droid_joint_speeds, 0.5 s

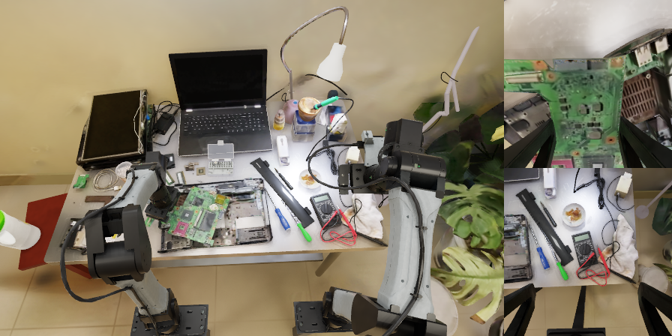R joints -14 76 98 -85 -6 -12, 266 -277 312, 46 -1 -89, -1 -100 0, 98. L joints 6 101 68 -55 -2 -66, 315 266 58, 3 3 -100, 95 -32 2, 60. Camera -84 4 904, 56 -2 -83, -3 -100 0

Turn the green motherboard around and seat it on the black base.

[0.00, 0.00, 0.00, 0.00, 0.00, 0.00, 0.00, 0.00, 0.00, 0.00, 0.01, 0.00, 0.00, 0.60]
